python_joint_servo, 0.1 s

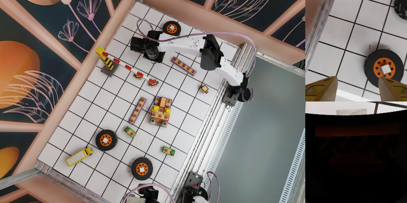R joints 10 143 131 -77 15 91, 483 -257 49, 4 -26 -96, -99 -17 0, 52. L joints 17 55 51 -52 0 0, 238 378 183, 54 17 -83, 29 -96 -1, 43. Camera 302 123 924, 8 -16 -98, -89 -46 0
right.servo_j([0.177, 2.502, 2.285, -1.351, 0.269, 1.584])
right.gripper.move(0.052)
left.servo_j([0.296, 0.953, 0.886, -0.908, 0.005, 0.007])
left.gripper.move(0.043)

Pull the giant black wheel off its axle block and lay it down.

right.servo_j([0.173, 2.493, 2.283, -1.344, 0.270, 1.574])
left.gripper.move(0.044)
